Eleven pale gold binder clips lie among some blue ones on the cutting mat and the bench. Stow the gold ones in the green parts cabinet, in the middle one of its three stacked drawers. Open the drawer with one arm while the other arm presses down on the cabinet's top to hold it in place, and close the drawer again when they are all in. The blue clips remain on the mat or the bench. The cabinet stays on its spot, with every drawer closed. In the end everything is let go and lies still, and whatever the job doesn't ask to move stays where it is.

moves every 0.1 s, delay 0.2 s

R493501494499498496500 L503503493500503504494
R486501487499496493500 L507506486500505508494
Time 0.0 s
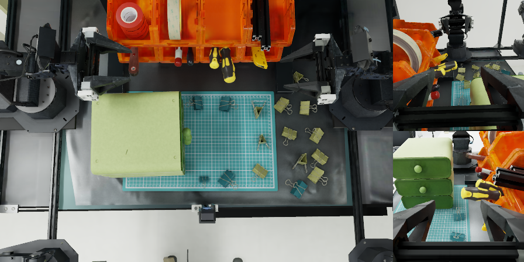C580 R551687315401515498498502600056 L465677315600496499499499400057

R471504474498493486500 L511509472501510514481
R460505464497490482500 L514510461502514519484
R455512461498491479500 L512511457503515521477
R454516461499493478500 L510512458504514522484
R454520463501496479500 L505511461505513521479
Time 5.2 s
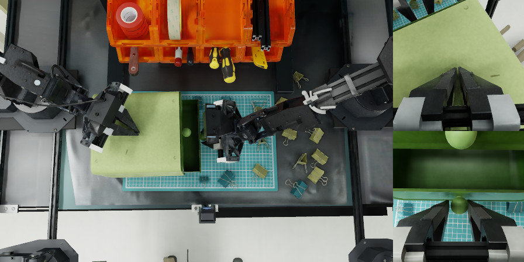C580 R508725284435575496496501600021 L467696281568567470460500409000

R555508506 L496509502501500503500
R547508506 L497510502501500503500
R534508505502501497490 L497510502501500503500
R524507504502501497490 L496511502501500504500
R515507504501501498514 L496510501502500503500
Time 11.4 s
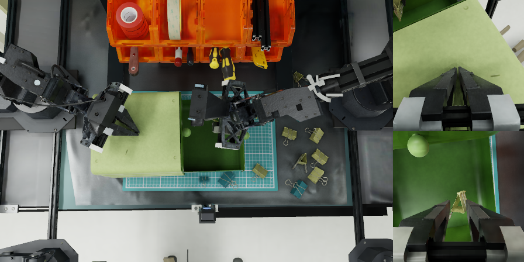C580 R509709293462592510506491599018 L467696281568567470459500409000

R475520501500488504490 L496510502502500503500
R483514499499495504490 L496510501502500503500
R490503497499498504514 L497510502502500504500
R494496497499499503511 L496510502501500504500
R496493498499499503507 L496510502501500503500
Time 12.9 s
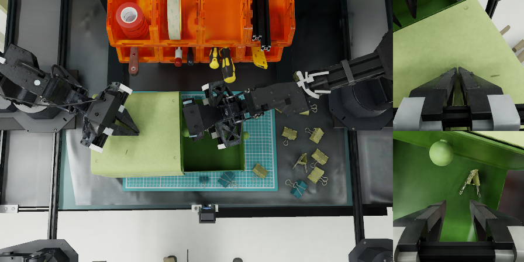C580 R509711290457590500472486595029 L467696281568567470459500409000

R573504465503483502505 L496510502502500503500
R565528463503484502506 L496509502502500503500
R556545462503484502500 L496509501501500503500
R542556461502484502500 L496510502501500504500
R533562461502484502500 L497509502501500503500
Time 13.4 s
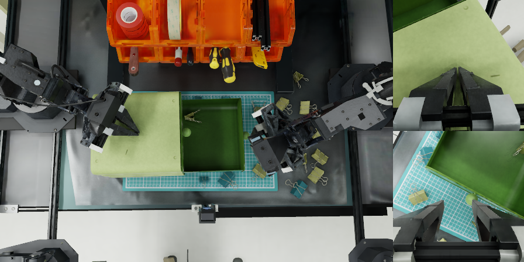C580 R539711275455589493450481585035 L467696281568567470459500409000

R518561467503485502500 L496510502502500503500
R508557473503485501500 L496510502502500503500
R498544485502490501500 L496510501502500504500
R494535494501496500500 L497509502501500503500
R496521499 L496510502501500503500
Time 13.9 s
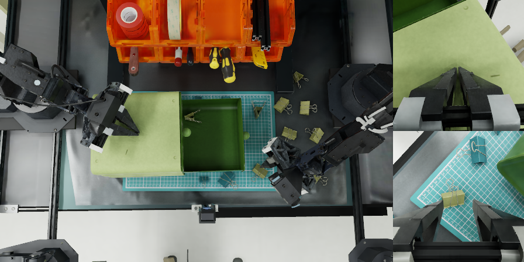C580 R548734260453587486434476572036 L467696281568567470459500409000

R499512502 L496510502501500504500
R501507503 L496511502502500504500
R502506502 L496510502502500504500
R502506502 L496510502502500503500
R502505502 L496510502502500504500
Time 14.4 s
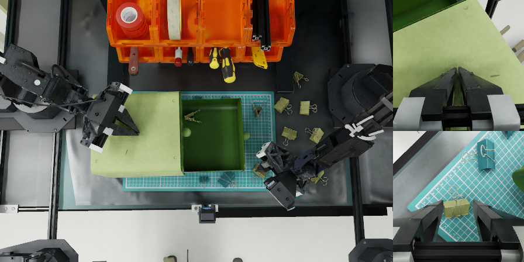C580 R546740259453587485433476570036 L467696281568567470459500409000

R501502501 L496510502502500504500
L496510502501499504500
L496510502501499504500
L496510502502500503500
L496510502502500504500
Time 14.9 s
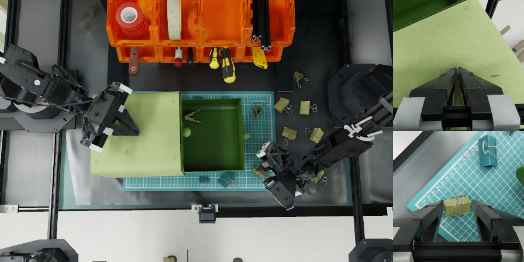C580 R546741259453587485433476570036 L467696281568567470460500408000

L496509502502500503500
L496510502502500504500
R493509498500499500495 L496510502502500504500
R485519496500499500495 L497510502502500503500
R487514496500499500472 L496510502501500504500
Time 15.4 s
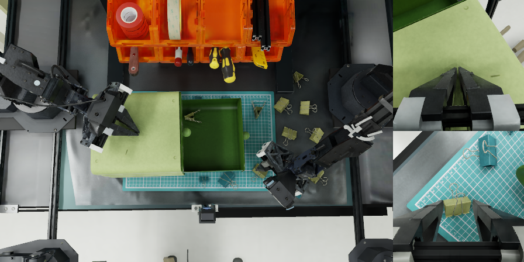C580 R546742259454587485433476570035 L467696281568567470460500408000

R491504496500499501474 L496510502501500504500
R495497495499499501488 L496510502502500504500
R496497496499499501492 L496510502502500503500
R497497496499499501492 L496510501502500504500
R497497496499500501492 L497509502502500503500
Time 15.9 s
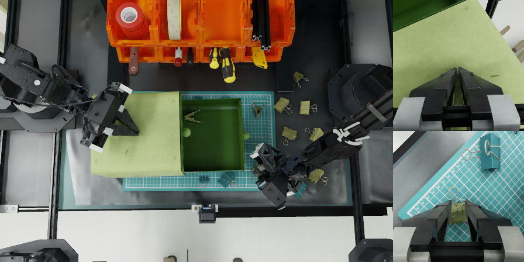C580 R544747260455588486432476570015 L467696281568567470460500408000

R501483498500502501490 L496510502501500504500
R505470500501503500490 L497510502502500504500
R506448509503510500490 L497510502501500504500
R507434515504516499490 L496510501502500504500
R502427522505519498490 L496510502502500503500
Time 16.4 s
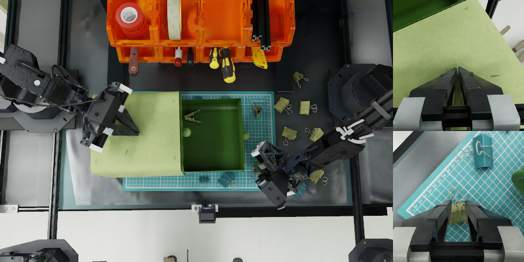C580 R544741261454588489435475572015 L467696281568567470460500409000

R497427527506520497490 L496510501502500504500
R486431532506520497490 L496510502502500503500
R477434537505521497490 L497510502501500503500
R462445540505522497490 L496510502501500504500
R452457541505522496490 L496510502501500504500
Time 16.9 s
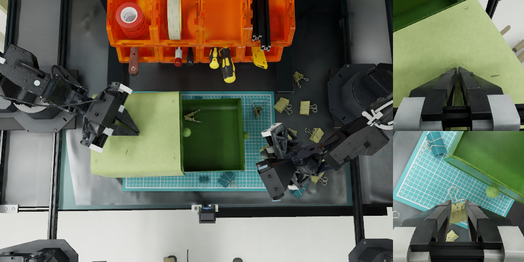C580 R542712271459590510457471585015 L467696281568567470460500409000

R444483541505521495490 L496510502502500504500
R441501540505521495490 L496510502502500503500
R456524539505521495490 L496510502502500503500
R471538538505521495490 L496510502502500504500
R488542529503517496490 L497510502501500504500
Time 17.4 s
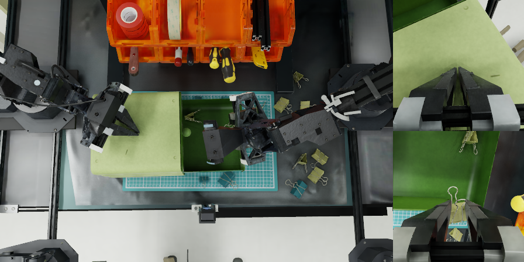C580 R520703289472592529484466593015 L467696281568567470460500409000

R498542521503514496490 L496510502501500504500
R503534513502508498490 L496510502501500504500
R505527508501503499490 L496510502502500503500
R503514505501501500514 L496510501502500504500
R502505504501500500509 L496511502502500504500
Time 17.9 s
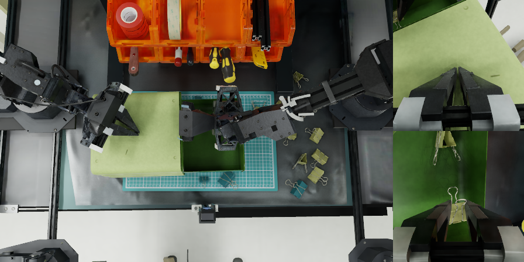C580 R516721299485592537502463593015 L467696281568567470459500409000

R502500503501500500505 L496510502501499504500
R502499502 L496510502502500504500
R502498503 L496510502502500503500
R502499503 L496510502502500504500
R504485498500495500500 L496510502502500504500
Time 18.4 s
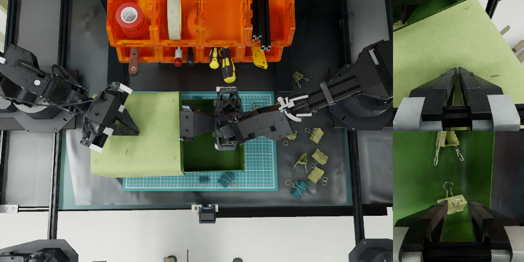C580 R516723300485592537502463593024 L467696281568567470460500408000

R506472493499489500500 L496510502502500503500
R522457495498475500500 L496510502502500504500
R537448498497463499500 L497510501501500504500
R548464500496457499508 L497510502501500504500
R553485502496456498508 L496510502502500504500
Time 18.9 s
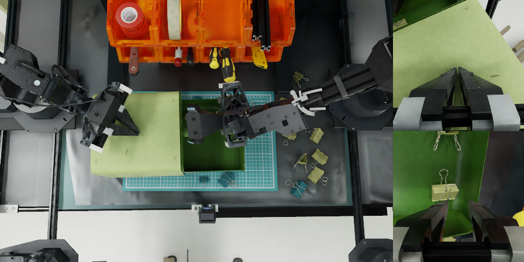C580 R521715301481592533482463591024 L467696281568567470460500409000

R551517507496457497512 L496510502502500503500
R549539514497458496509 L496510502502500503500
R539555517497459496506 L496510502502500504500
R531561516498459496500 L496510502502500504500
R519558511498463496500 L496510502501500504500
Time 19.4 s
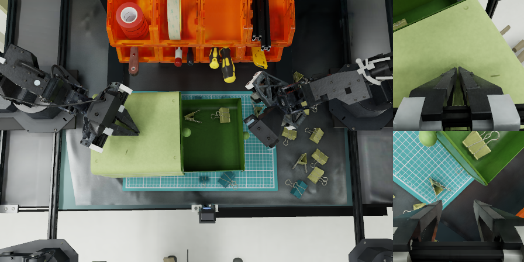C580 R543716304470595511424469557039 L467696281568567470460500409000

R510553507498468496500 L496510502501500504500
R501540502498482497500 L496510502502500503500
R497529498498495498500 L496510502502500504500
R498517496 L496510502502500504500
R500510496 L496510502501500504500
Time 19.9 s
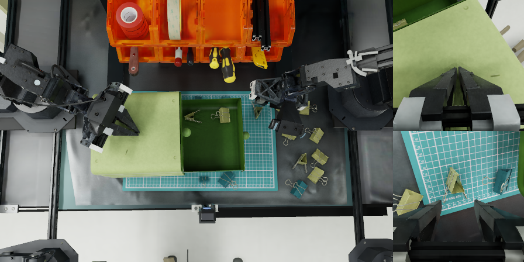C580 R548737309472596496405473514040 L467696281568567470460500409000

R502506497 L496510501501500504500
R503505497 L496510501502500504500
R503505497 L496510502502500503500
R503505497 L497510502502500503500
R502504498 L496510502501500504500
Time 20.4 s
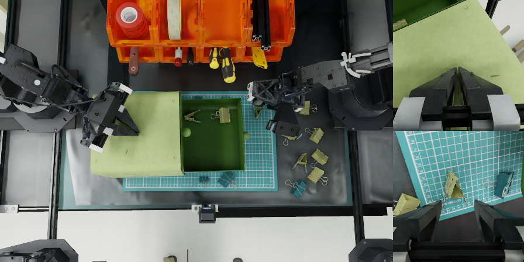C580 R547740309472596495405473514040 L467696281568567470460500409000

R501502499 L497510502502500504500
R501501498 L496510502502500504500
L496510502502500503500
L496510502501500504500
L497510502501500504500
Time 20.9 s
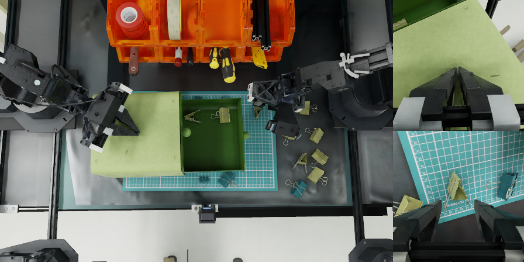C580 R548741308473596495405474515040 L467696281568567470459500409000

L496510501502500504500
L496510502502500503500
L496510502502500503500
L496510502501499504500
R496508497500498500496 L496510502501500504500
R492518494500496500500 L497510502502500503500
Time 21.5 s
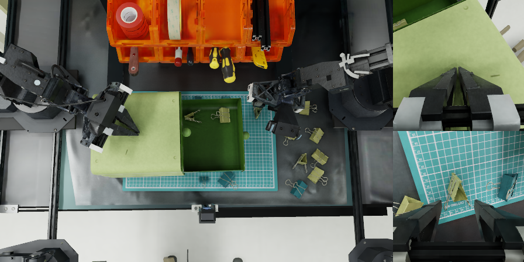C580 R548741308473596495405474515040 L467696281568567470460500409000

R493513495500497501468 L496510501502500504500
R495505497500499501470 L496510502502500504500
R498500499500500501483 L496510502501500504500
R499501500500500500485 L496510502502500503500
R499500499500500500485 L496510502502500503500
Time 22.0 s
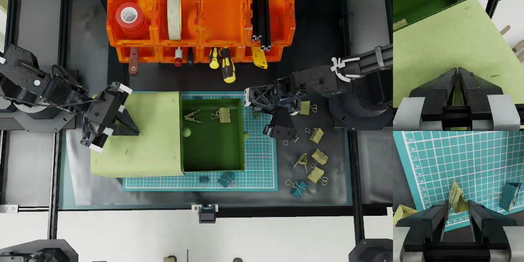C580 R546745307473596494404474512022 L467696281568567470460500409000

R499500500500500500485 L496510501502500504500
R501485501500503500490 L496511502501500504500
R504470501499507500490 L496510502501500504500
R504444500498518503490 L496511502502500504500
R503426498497526504490 L496510502502500503500
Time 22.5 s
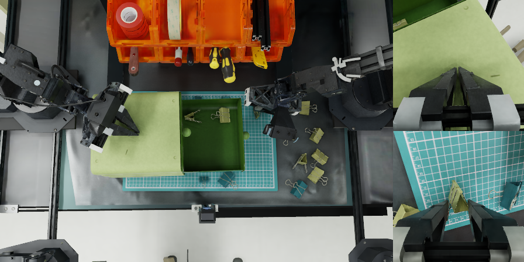C580 R547743307474596494404475514022 L467696281568567470460500409000

R495417494497530505490 L496510501502500504500
R488416491498531505490 L496510502502500504500
R469425487498531506490 L496510502501500504500
R454435484499531506490 L496510502501500504500
R437460483499532506490 L496509502502500503500
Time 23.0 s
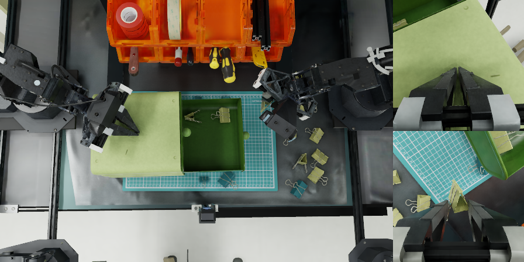C580 R546714304471596503420474554022 L467696281568567470460500409000

R428481484499532505490 L496510502502500504500
R427507487500532506490 L496510502502500504500
R432523489500532506490 L496510502501500504500
R450533495501527506490 L496510502502500503500
R465535502501523506490 L496510502502500504500
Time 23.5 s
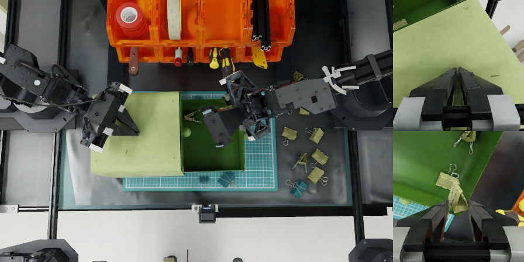C580 R519706298471594517459471587022 L467696281568567470460500409000

R480526506501513505490 L497510501501500504500
R488517506500505504490 L496510502501500504500
R493504506500501504514 L496510502502500503500
R496498507500501503506 L496510502502500504500
R497494506 L496511502502500504500
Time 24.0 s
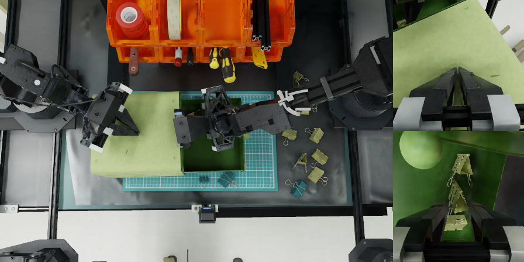C580 R508722297473593525482469593023 L467696281568567470460500409000

R498493506 L497510502501500503500
R497493506 L497510501501500504500
R498493505 L496511502502500504500
R498493505 L496510502502500504500
R504480501499504502500 L496510501502500504500
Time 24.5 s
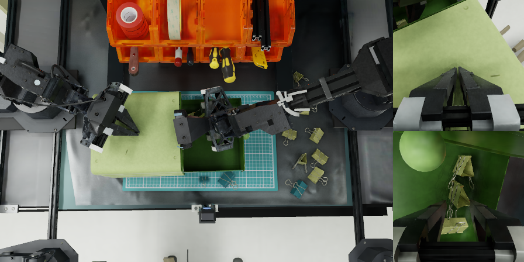C580 R508723297472593525482469593028 L467696281568567470459500409000

R511468497497507501500 L496510501501500503500
R530456498494514502500 L496510502502500503500
R546450500492519504500 L497510502502500504500
R563464504491521504500 L496511502502500504500
R573483506491520503500 L496510502501500504500
